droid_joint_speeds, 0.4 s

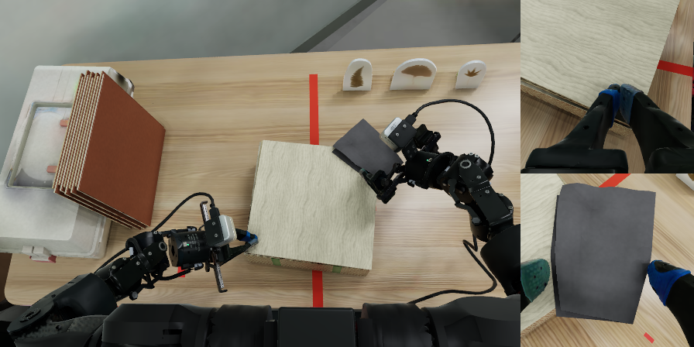R joints 24 37 -41 65 34 33 -17, 364 -131 103, 49 56 -67, 73 -68 -3, 81. L joints -7 -56 54 80 -13 -34 -26, 203 108 101, 23 -83 -50, -96 -27 -1, 0. Camera 1 5 928, 37 10 -92, 2 -99 -11

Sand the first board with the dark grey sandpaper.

[0.00, 0.00, 0.00, -0.01, 0.00, -0.01, 0.01, 0.47, 0.00, 0.00, 0.00, 0.01, 0.00, 0.01, 0.01, 1.00]
